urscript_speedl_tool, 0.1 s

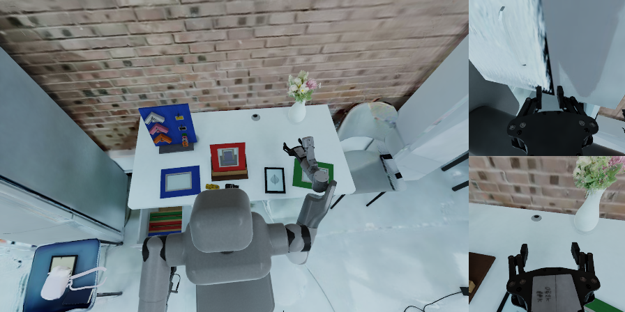R 271 1000 607, -28 28 92, 96 -1 29, 70. L -320 1357 135, 13 40 91, 10 -91 39, 25. Camera 1220, -1 88 47, 100 1 0

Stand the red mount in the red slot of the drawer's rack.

speedl(in_tool([0.000, 0.000, 0.000, 0.00, 0.00, 0.00]), a=5) # right
rq_move(0) # right
speedl(in_tool([-0.181, 0.214, 0.005, -0.26, -0.58, 0.41]), a=5) # left
rq_move(159) # left
